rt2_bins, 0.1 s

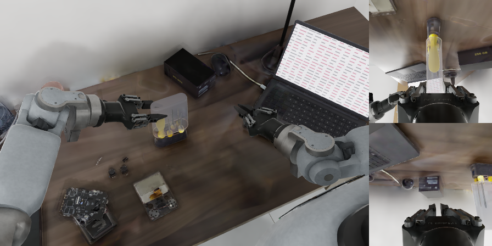R 460 -134 141, 89 14 -42, -16 99 0, 11. L 520 69 165, -1 -87 -50, 100 -2 1, 34. Camera 5 233 971, 48 -22 -85, -41 -91 0

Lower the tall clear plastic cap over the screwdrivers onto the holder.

0 128 128 128 128 128 128 225 128 128 126 128 128 128 200
